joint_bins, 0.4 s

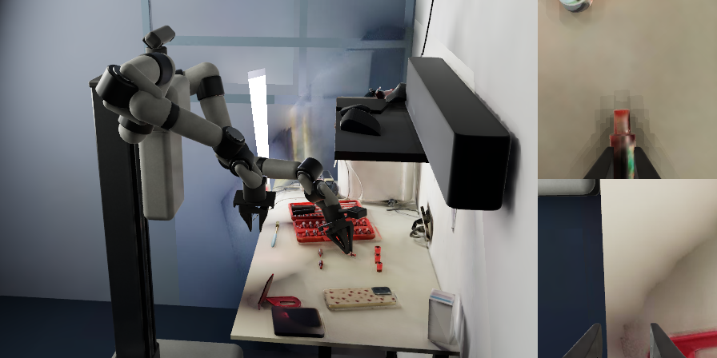R joints -66 92 -81 -125 7 18 -55, 302 -285 154, 0 16 -99, 100 -1 0, 22. L joints -11 -20 -27 -77 -26 64 -23, 546 -117 19, 40 -35 -85, -65 -76 0, 9. Camera 489 -1752 825, -10 93 -34, 99 10 0

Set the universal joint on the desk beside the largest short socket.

128 128 128 128 128 128 128 66 128 127 128 128 127 127 128 82
